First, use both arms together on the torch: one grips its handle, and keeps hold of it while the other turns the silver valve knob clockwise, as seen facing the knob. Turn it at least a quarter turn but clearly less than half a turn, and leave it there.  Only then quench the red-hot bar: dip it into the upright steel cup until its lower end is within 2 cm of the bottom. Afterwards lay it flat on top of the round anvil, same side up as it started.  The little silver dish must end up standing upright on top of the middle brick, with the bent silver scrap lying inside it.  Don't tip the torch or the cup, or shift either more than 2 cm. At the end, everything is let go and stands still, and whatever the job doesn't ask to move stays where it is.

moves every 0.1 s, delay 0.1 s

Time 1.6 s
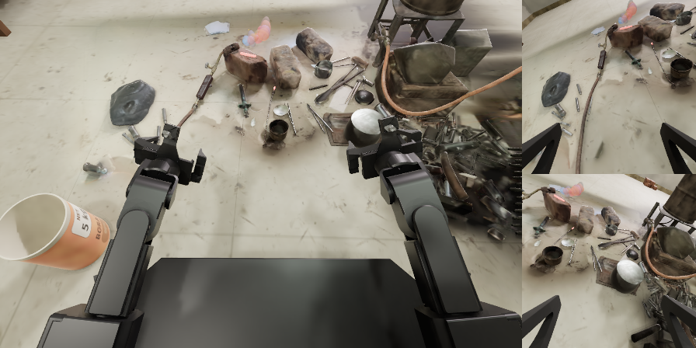C561 R564613338501537593594469511099e585608220 L449618337500540591594531486099e427608219

R499502500e500503500 Le500503501
R499502500
R500502499
R500502500
R500502500 L500502500
L500502500
L500502500
L500502500
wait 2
B505501500
B509503500
B514504501
B518506501
B519506502
B519507502
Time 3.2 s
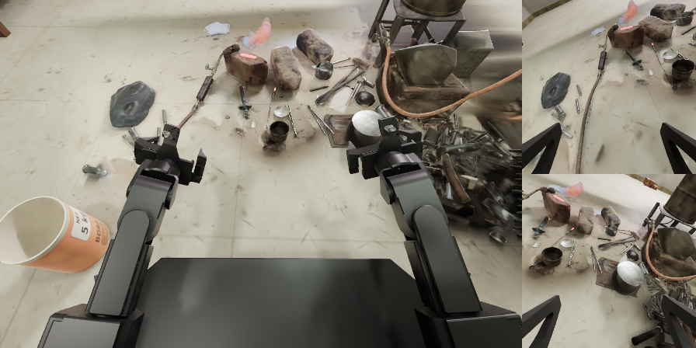C561 R565612339501537593594469512099e586607221 L450617337500540591594531487099e428607219

B519507501
B519507501
B519507502
B520507502
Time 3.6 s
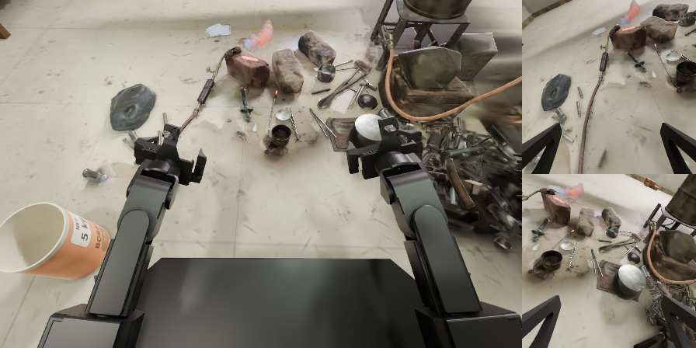C561 R567614338501537593594469511099e587609220 L452619337500540591594531486099e429609219

B520507502
B520507502
B520507502
B519507502
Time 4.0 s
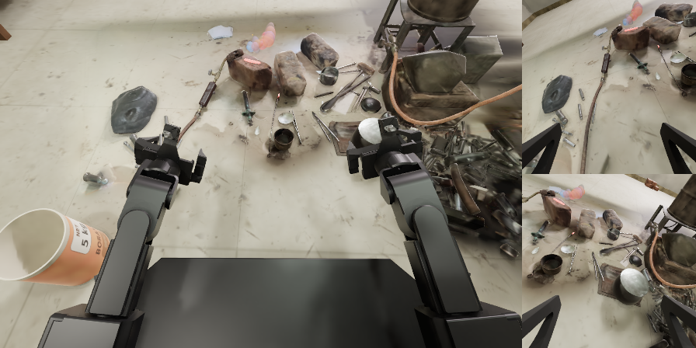C561 R566609336501537593594469512099e588604217 L451614333499540591594531487099e430604215

B519507502
B519507501
B519507502
B519507502
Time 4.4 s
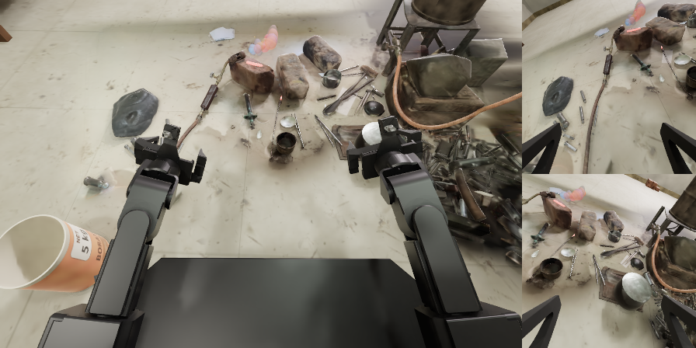C560 R564612340501537593594469511099e584606221 L448616338500540591594531486099e426606220

B520507502
B520507501
B520507501
B520507502
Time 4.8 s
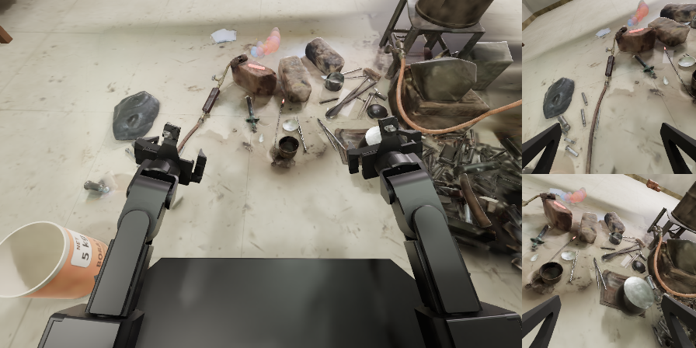C561 R564611338501537593594469512099e585606220 L449615336500540591594531487099e427605218

B519507502
B519506502
B519506502
B519506502
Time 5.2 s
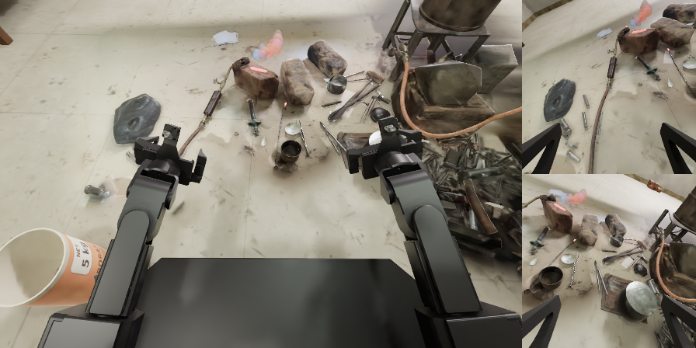C561 R567611338501537593594469511099e587606219 L452616336500540591594531486099e429606218

B519507502
B519507502
B519507502
B520507501
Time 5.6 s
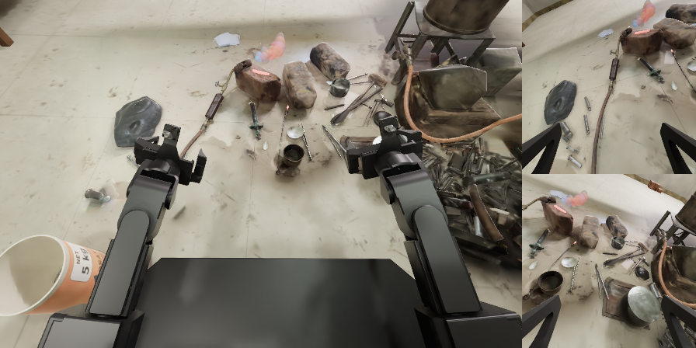C561 R566611337501537593594469511099e586606218 L450616335500540591594531486099e428606217

B520507501
B520507502
B520507502
B519507502
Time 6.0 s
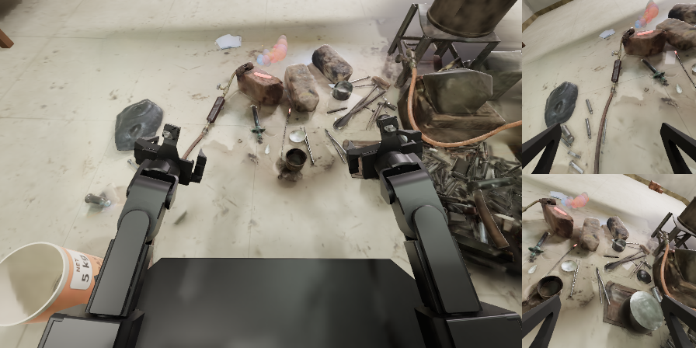C561 R567610338501537593594469512099e588605220 L451614336500540591594531487099e430604218

B519507502
B519507502
B519507502
B520507502
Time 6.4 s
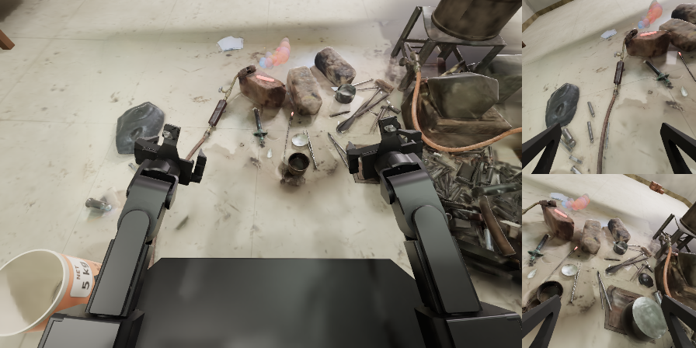C561 R568614334500537593594469512099e590609215 L453619331499540591594531487099e432609213

B520507501
B520507502
B519507502
B519507502
